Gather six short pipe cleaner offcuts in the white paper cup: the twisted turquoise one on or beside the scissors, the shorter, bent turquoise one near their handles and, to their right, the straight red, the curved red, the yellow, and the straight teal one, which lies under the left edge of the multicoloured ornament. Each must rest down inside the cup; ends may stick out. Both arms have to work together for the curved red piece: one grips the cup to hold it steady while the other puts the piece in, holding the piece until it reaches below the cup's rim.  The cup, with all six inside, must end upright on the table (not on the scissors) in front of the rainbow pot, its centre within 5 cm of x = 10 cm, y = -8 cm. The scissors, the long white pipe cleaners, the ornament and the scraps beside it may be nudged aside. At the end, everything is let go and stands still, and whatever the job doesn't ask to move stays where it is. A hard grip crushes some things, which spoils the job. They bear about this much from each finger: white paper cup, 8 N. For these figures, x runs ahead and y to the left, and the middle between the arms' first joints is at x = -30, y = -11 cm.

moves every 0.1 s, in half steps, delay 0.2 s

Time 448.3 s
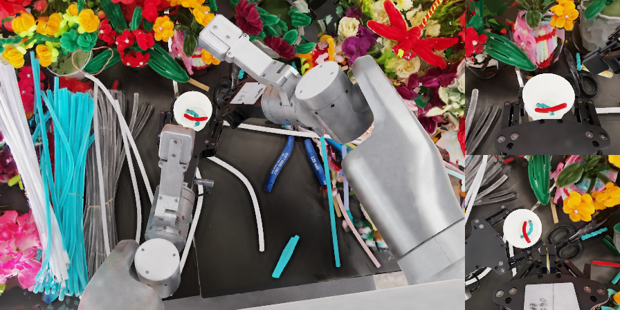C579 R488736316449582528563513577002e560668230 L479746315517531593598500482054e445668204

R450520494497504505499e483498515
R474532497e505498524
R500542500
R500540500
R500528502
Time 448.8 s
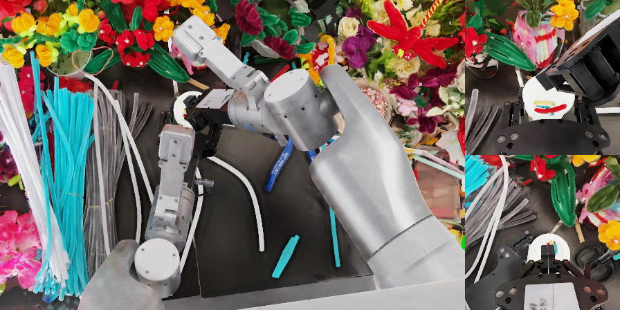C579 R477739315445579528566521572000e554668231 L479746315517531593598500482054e445668204

R498518502e512498519
R497506504500500500514e515500517
R504506503500498498513
R500500502500500500511
hold
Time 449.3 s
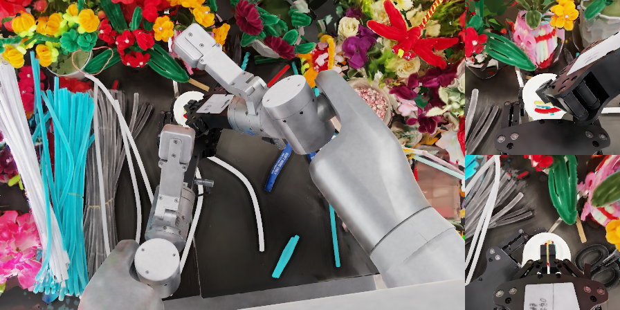C579 R477744315445579527566521572007e555668234 L479746315517531593598500482054e445668204

hold
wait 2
R500482500
R500464500
R504450501
R510448500
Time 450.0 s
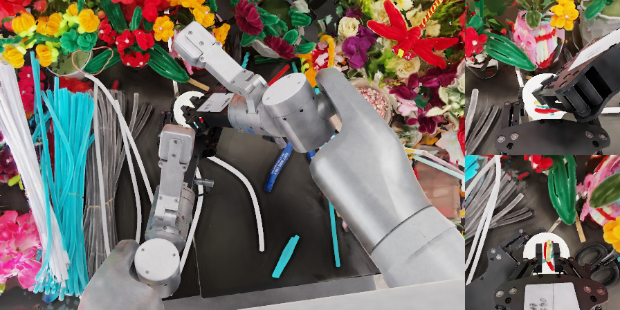C579 R477742315446579527566521572013e556668234 L479746315517531593598500482054e445668204

R525472505509512498500e527502477
R539498510518524493500e519504455
R545516499518528490500
R541514498518528493500
R539512500518528493500
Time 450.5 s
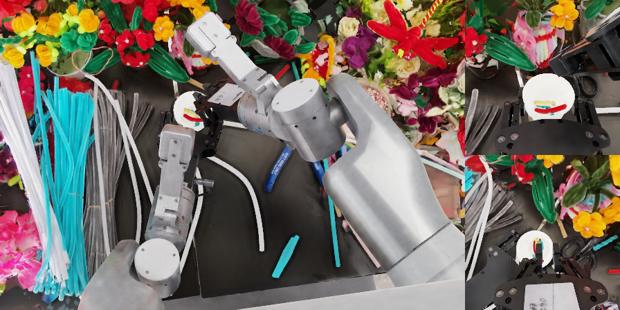C579 R484735318452578540575512566013e559669228 L479746315517531593598500482054e445668204

R542514503516530491500e502498460
R540514502518530493506e504498470
R542518503518526491506
R544526497516526491500
R541522500518528493500
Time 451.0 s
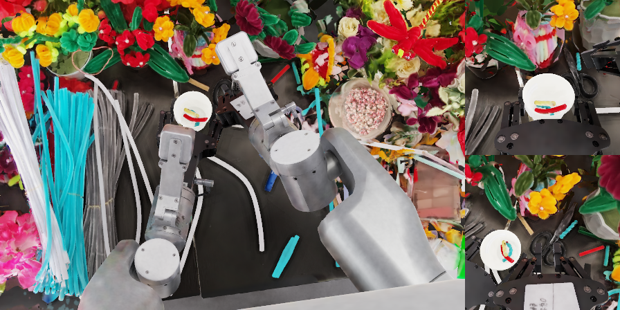C579 R495737321471571564590496544016e558668217 L479746315517531593598500482054e445668204

R543526501516530493500e496500499
R543528499516530491500e500502512
R538522504517524489500
R530520504514520493500
R522514504511516496500
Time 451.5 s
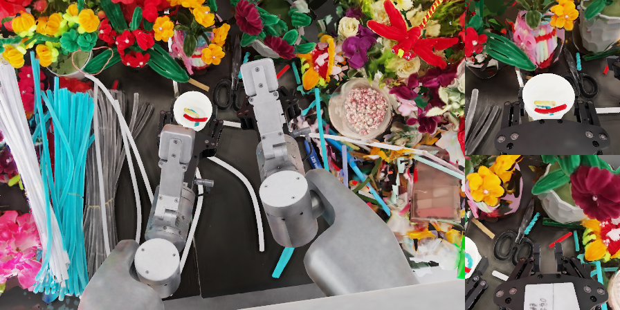C579 R506742322495560580597484518018e556668215 L479746315517531593598500482054e445668204

R514510503505510497500e511504525
R512508502505508497500e516504530
R511502508509506496500
R512508502507508497500
R510506502505508497500
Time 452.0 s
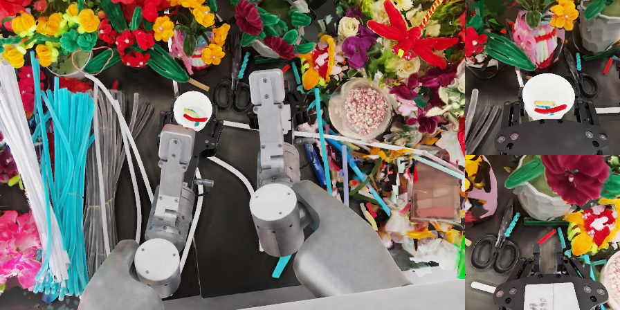C579 R512745323507554584598480504018e555668219 L479746315517531593598500482054e445668204

R510506502505508497500e505502526
R511506504505508497500e508502530
R509504506505502495500
R504502503
hold
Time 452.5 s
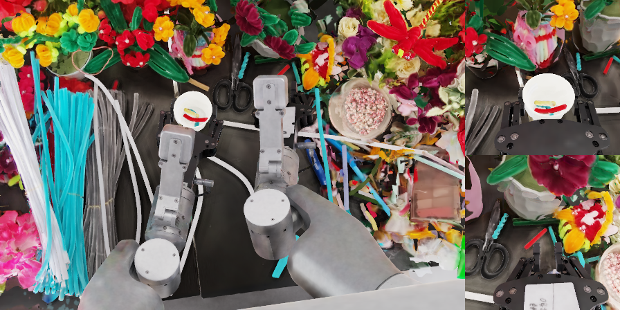C579 R515747323514550586597478496018e554668224 L479746315517531593598500482054e445668204

hold
hold
R501512525
R504526550
R517522546
R525510528
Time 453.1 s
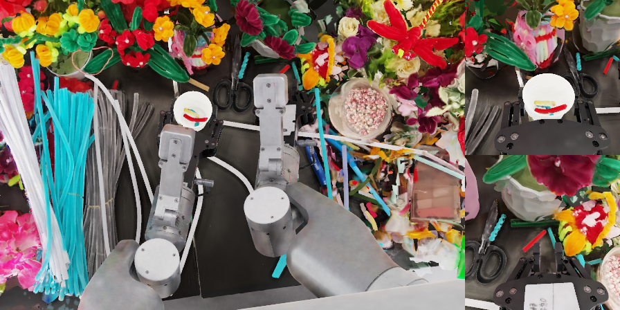C579 R515749326515549586597477496018e553668226 L479746315517531593598500482054e445668204

R523512509e518500520
R518516502e514498521
R508512500
R505512497
R505512497500502500482
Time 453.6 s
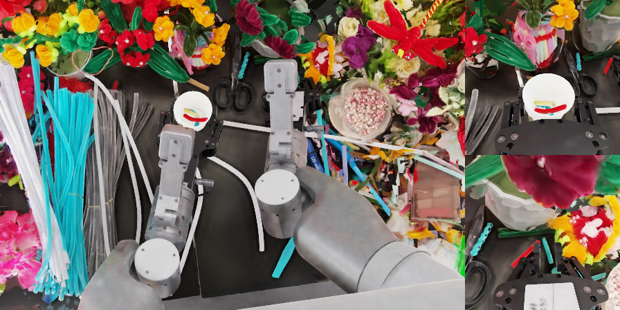C579 R519752331515549586597477496018e553668233 L479746315517531593598500482054e445668204

R503510496500502500482
R502506498498500500491e506500509
Re509500508
R500490500
R500478498
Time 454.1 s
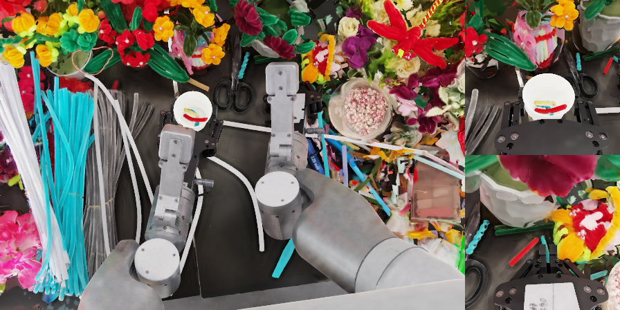C579 R519754330516549586597477495004e552668235 L479746315517531593598500482054e445668204

R498464491
R495458485
R495474487
R497492493e514500503
R503502496e509500508
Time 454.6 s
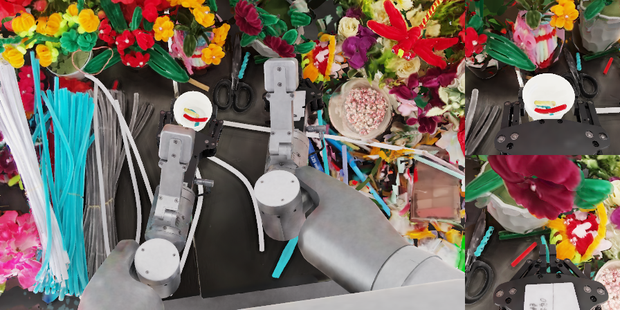C579 R518747329515549586597477496004e558668232 L479746315517531593598500482054e445668204

R501498504
hold
hold
hold
hold
